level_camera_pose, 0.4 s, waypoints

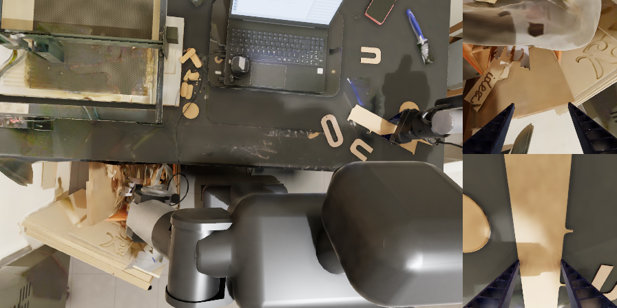R 664 980 102, 0 100 0, -45 0 -89, 60. L -321 1230 -196, -51 85 -15, -7 -22 -97, 79. Camera 992, 9 100 1, 100 -9 0
R666745275500600500455500411060 L420807201449585485493478403079

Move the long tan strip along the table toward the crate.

R666738275499600500455500411020 L420807201449585485493478403080
